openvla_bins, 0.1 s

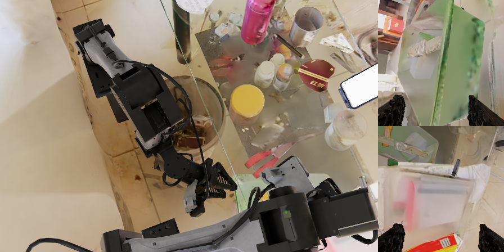R 228 142 817, 39 2 92, 74 -60 -30, 62. L 96 161 1185, 87 43 23, -44 47 77, 53. Camera 1247, 0 -33 -94

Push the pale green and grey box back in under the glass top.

128 128 128 128 128 128 168 125 130 129 128 129 127 148
